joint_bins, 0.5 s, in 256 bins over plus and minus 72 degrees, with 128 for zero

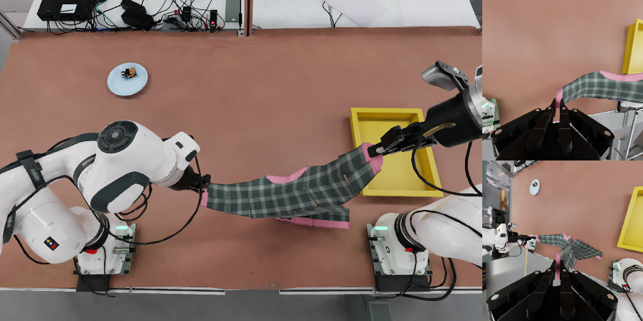R joints 28 -67 9 -140 33 91 29, 111 -248 535, -1 50 -87, 14 -86 -50, 11. L joints -41 -45 -32 -159 -36 127 -47, 98 152 290, 0 -26 -96, 0 -96 26, 11. Camera -101 26 1038, 36 1 -93, 0 -100 -1

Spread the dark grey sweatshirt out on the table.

128 123 129 129 130 124 133 0 126 108 134 130 129 110 124 1
